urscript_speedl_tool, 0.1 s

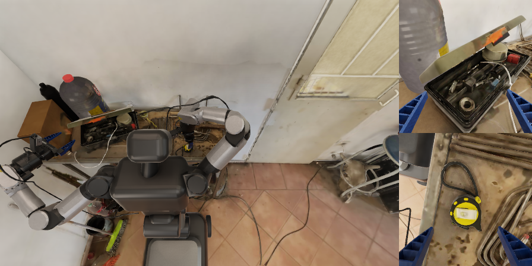R -72 934 544, -9 100 -4, -28 1 96, 82. L -734 814 499, 44 24 86, 89 0 -46, 102. Camera 1029, 0 84 55, 100 0 0

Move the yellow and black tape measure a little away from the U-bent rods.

speedl(in_tool([-0.002, 0.011, 0.050, -0.08, -0.09, -0.08]), a=5) # right
rq_move(50) # right
speedl(in_tool([0.000, 0.000, 0.000, 0.00, 0.00, 0.00]), a=5) # left
rq_move(0) # left
